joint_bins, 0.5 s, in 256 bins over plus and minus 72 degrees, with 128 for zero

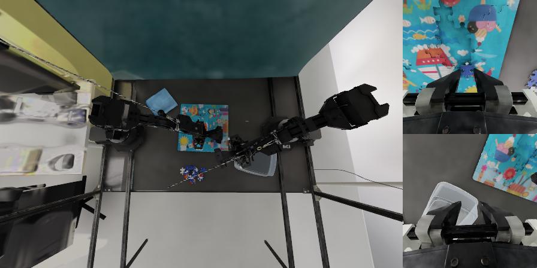R joints 22 -1 31 0 62 2, -112 -173 105, 1 -1 -100, 94 34 0, 34. L joints -3 27 5 0 59 1, -25 19 26, -1 2 -100, -100 6 1, 26. Camera -156 -10 807, 20 2 -98, 0 -100 -2

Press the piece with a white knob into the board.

128 128 128 128 128 128 142 128 128 128 128 128 128 60
